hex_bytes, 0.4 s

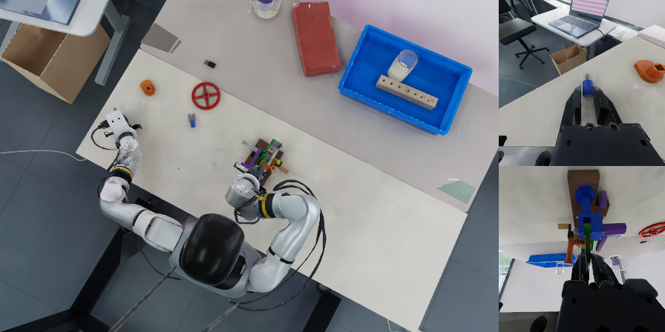R 27 1317 223, 32 79 53, -84 -2 53, 7. L -416 1440 417, -42 50 76, 89 5 46, 15. Camera 1468, 0 98 17, 100 0 0

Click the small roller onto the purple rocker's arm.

800800800800800800FFF8209B463E5249009E9FFF
